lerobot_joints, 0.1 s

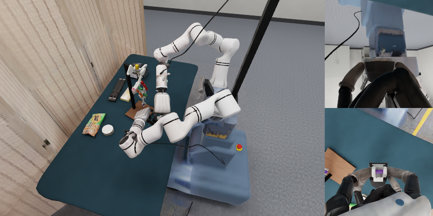R joints 139 -80 -36 -63 76 -63 238, 266 189 273, 1 -6 -100, -37 93 -6, 23, tips 14 95 117, 4 119 150, -8 77 94, -25 82 78, -43 76 77. L joints -54 -69 -3 -36 -31 -94 99, 314 206 226, -79 -33 -52, 36 -93 6, 50, tips 22 90 125, 44 131 144, 34 76 79, 51 74 70, 61 81 51. Camera 133 785 1053, 15 -63 -76, -97 -24 0
{"right_j1.pos": 139.0, "right_j2.pos": -80.0, "right_j3.pos": -36.1, "right_j4.pos": -62.5, "right_j5.pos": 75.6, "right_j6.pos": -62.7, "right_j7.pos": 237.7, "right_grip.pos": 22, "right_thumb_x.pos": 13.8, "right_thumb_y.pos": 95.3, "right_thumb_z.pos": 117.3, "right_index_x.pos": 4.5, "right_index_y.pos": 119.2, "right_index_z.pos": 149.7, "right_middle_x.pos": -8.0, "right_middle_y.pos": 77.4, "right_middle_z.pos": 93.8, "right_ring_x.pos": -24.7, "right_ring_y.pos": 81.6, "right_ring_z.pos": 77.5, "right_little_x.pos": -43.2, "right_little_y.pos": 75.6, "right_little_z.pos": 77.1, "left_j1.pos": -53.7, "left_j2.pos": -69.3, "left_j3.pos": -2.7, "left_j4.pos": -36.1, "left_j5.pos": -31.0, "left_j6.pos": -93.6, "left_j7.pos": 99.4, "left_grip.pos": 50, "left_thumb_x.pos": 22.4, "left_thumb_y.pos": 89.6, "left_thumb_z.pos": 125.2, "left_index_x.pos": 44.4, "left_index_y.pos": 131.4, "left_index_z.pos": 144.2, "left_middle_x.pos": 34.2, "left_middle_y.pos": 75.6, "left_middle_z.pos": 78.7, "left_ring_x.pos": 51.0, "left_ring_y.pos": 74.4, "left_ring_z.pos": 69.8, "left_little_x.pos": 60.8, "left_little_y.pos": 80.5, "left_little_z.pos": 51.3}

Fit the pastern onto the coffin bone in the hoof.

{"right_j1.pos": 136.5, "right_j2.pos": -84.8, "right_j3.pos": -38.0, "right_j4.pos": -48.4, "right_j5.pos": 71.0, "right_j6.pos": -69.4, "right_j7.pos": 249.4, "right_grip.pos": 0, "right_thumb_x.pos": 13.7, "right_thumb_y.pos": 95.1, "right_thumb_z.pos": 117.9, "right_index_x.pos": 4.5, "right_index_y.pos": 118.8, "right_index_z.pos": 149.6, "right_middle_x.pos": -8.0, "right_middle_y.pos": 77.4, "right_middle_z.pos": 93.8, "right_ring_x.pos": -24.7, "right_ring_y.pos": 81.6, "right_ring_z.pos": 77.5, "right_little_x.pos": -43.2, "right_little_y.pos": 75.6, "right_little_z.pos": 77.0, "left_j1.pos": -53.6, "left_j2.pos": -69.5, "left_j3.pos": -2.7, "left_j4.pos": -35.7, "left_j5.pos": -31.0, "left_j6.pos": -93.9, "left_j7.pos": 99.4, "left_grip.pos": 0, "left_thumb_x.pos": 22.4, "left_thumb_y.pos": 89.6, "left_thumb_z.pos": 125.2, "left_index_x.pos": 44.4, "left_index_y.pos": 131.2, "left_index_z.pos": 144.2, "left_middle_x.pos": 34.2, "left_middle_y.pos": 75.6, "left_middle_z.pos": 78.6, "left_ring_x.pos": 50.9, "left_ring_y.pos": 74.4, "left_ring_z.pos": 69.8, "left_little_x.pos": 60.8, "left_little_y.pos": 80.5, "left_little_z.pos": 51.3}
